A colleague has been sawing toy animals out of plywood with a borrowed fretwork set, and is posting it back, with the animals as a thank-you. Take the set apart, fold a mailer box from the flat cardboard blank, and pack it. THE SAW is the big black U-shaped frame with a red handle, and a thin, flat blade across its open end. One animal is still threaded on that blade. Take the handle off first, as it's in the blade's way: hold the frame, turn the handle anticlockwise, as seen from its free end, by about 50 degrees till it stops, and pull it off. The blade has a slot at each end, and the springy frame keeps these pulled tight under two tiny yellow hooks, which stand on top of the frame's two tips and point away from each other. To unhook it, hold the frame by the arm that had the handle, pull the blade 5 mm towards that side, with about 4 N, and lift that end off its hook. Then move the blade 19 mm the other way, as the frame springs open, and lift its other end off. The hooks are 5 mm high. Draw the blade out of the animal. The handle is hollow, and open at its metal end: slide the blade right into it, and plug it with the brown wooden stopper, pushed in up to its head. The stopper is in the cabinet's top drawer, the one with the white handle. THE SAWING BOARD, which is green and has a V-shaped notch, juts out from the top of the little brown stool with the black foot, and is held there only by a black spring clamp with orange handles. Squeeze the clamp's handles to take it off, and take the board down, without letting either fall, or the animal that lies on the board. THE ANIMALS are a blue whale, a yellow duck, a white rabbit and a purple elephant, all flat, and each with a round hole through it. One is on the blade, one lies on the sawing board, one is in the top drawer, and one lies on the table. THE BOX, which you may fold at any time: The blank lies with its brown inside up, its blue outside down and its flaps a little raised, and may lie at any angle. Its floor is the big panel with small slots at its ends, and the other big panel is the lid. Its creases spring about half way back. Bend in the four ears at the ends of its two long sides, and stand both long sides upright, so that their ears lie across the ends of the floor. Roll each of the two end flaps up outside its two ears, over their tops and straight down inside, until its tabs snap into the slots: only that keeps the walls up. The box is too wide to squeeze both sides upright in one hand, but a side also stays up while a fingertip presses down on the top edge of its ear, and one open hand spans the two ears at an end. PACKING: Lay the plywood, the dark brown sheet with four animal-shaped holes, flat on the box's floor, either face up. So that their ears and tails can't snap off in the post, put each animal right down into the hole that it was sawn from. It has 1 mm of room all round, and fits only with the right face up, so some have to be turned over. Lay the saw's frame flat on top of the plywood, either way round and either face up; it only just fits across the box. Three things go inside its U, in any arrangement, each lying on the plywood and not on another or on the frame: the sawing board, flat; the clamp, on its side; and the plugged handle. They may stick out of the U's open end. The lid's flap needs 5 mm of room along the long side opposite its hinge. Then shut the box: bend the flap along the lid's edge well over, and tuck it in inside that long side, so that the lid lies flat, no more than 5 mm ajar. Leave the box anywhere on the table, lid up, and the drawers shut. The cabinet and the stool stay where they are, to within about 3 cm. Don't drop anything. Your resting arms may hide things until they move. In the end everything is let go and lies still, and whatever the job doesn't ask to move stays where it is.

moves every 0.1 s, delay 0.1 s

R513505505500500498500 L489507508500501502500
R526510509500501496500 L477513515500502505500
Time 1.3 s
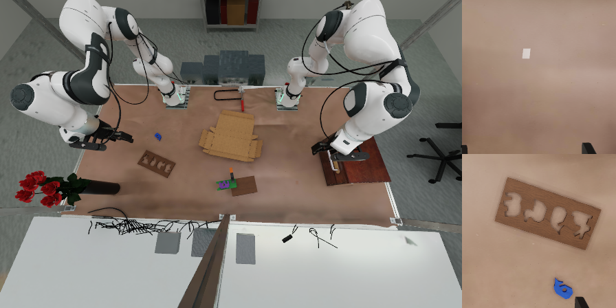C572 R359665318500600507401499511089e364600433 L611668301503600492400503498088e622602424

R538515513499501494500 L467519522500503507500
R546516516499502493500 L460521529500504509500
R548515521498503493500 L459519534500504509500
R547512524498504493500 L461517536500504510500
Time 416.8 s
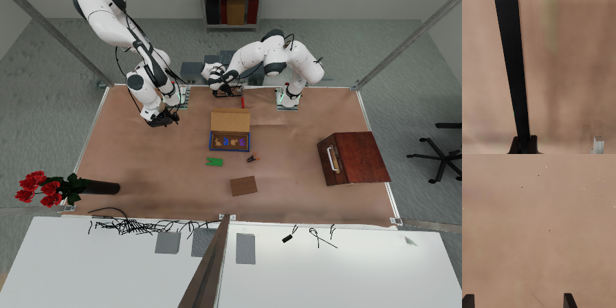C572 R398704364500600500403500477073e346596465 L501756470559581502497500600009e557639437

hold
L501487499
L501475499
L501461496500503499491
L501450494500505500491
L502455494500505501491
L502453493500506501491
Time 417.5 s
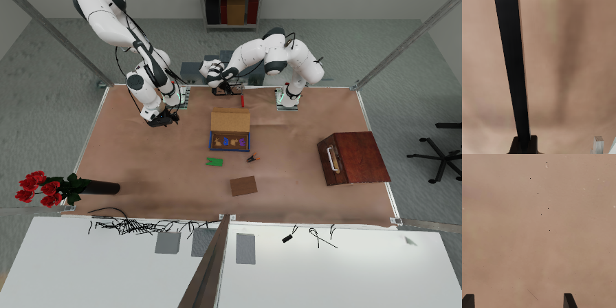C572 R398704364500600500403500477073e346596465 L500748469560580501499500600009e558637437

L504452491500507501491
L505457490500507500491
L504454489500507500491
L504452488500508500491
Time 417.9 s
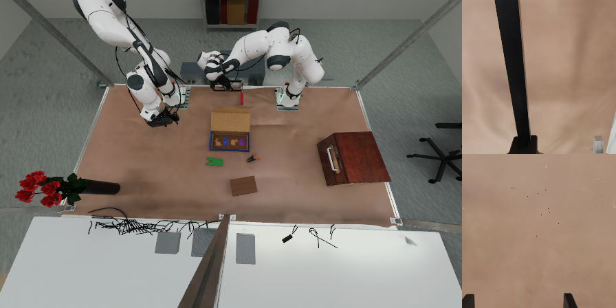C572 R398704364500600500403500477073e346596465 L500736467559581497506500600009e561631439

L503457489500507500491
L502455486499509501491
L502454484499511501491
L502464485499509501491
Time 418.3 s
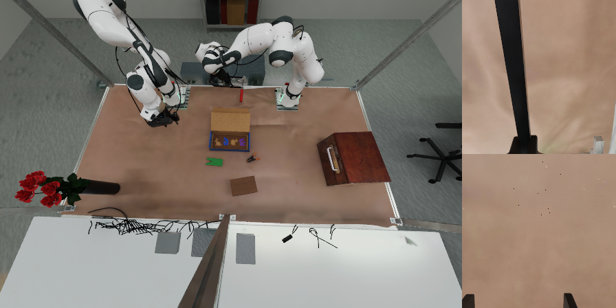C572 R398704364500600500403500477073e346596465 L500722465559580493515498599009e564627441

L500469480498512501491
L499473474497516502491
L498480468497521501491
L497485465497524502491
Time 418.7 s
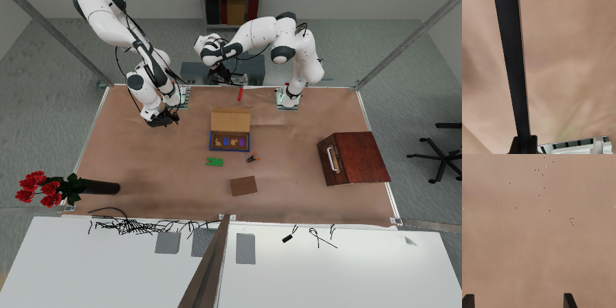C572 R398704364500600500403500477073e346596465 L499714461558581486528497596009e566624442

L497490463497526502491
L498493461497528502491
R511497503504495496472 L500496460496529502491
R522495506507490491472 L500497460496529502491
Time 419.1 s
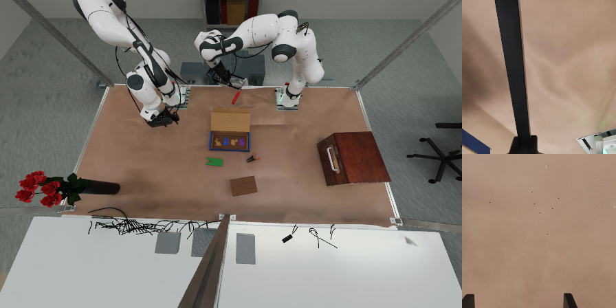C572 R398703364500600500403500477073e346596464 L496713453552581473552496586009e567622443

R532492509511485487473 L501497460496529502491
R535491510513483486489 L501497460496529503491
R536490510514482487500 L501496460496530503491
R536490510514481487500 L501495460496530503491
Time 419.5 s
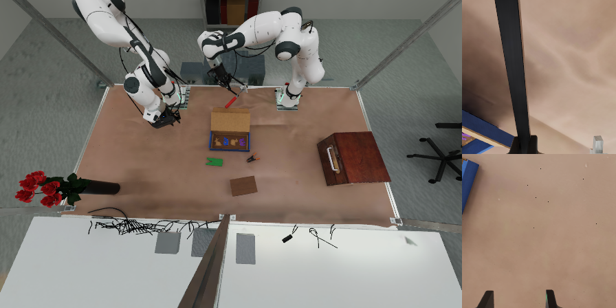C572 R407701366512599509407515465046e346596461 L494713446544581462570495571009e571619442

R536490510514481487500 L502495460496531503491
R536491510513481486500 L502494460495531503491
R536491509513481486500 L503494460495531503491
R536490510513481486500 L504494461495531502491
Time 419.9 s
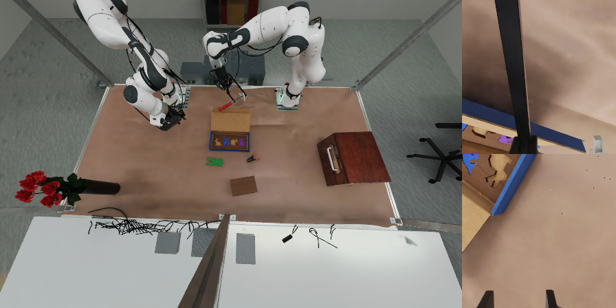C572 R419698370525593527420535451046e353596454 L491713436528583452589496546009e579612441

R536490509513481486500 L504494461495530502491
R536489509513481486500 L504494462494530502491
R536490508513481486500 L504494462494530502491
R535490507513481486500 L505494463494531502491
